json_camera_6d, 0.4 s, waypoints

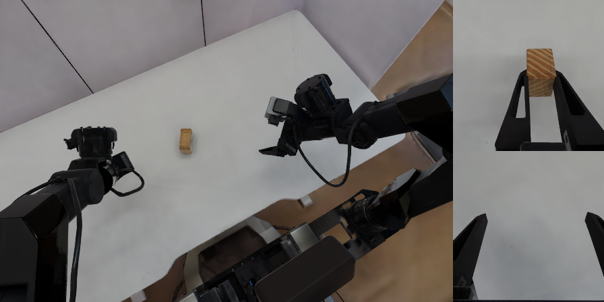R 104 -40 695, -64 9 77, 31 -88 36, 90. L -285 41 699, -25 -6 97, 87 -45 20, 24. Camera 754, 0 -38 -92
{"right": {"position": [0.104, -0.040, 0.695], "rotation": [-0.707, -0.466, -0.531, 0.310, -0.880, 0.359], "gripper": 0.090}, "left": {"position": [-0.285, 0.041, 0.699], "rotation": [-0.419, -0.893, -0.166, 0.873, -0.446, 0.196], "gripper": 0.024}}

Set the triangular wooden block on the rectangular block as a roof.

{"right": {"position": [0.104, -0.040, 0.695], "rotation": [-0.707, -0.466, -0.532, 0.309, -0.880, 0.359], "gripper": 0.091}, "left": {"position": [-0.141, -0.019, 0.717], "rotation": [-0.024, -0.991, -0.131, 0.999, -0.027, 0.021], "gripper": 0.000}}
